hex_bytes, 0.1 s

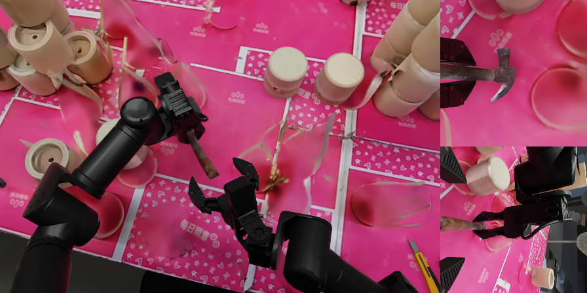R -22 794 207, -43 52 74, 89 10 45, 108. L -85 933 337, 3 100 -7, 90 0 44, 25. Camera 1021, 0 95 31, 100 0 0

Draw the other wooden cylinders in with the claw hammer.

7847FF8007D47AE7D8000800800800800800800FFF
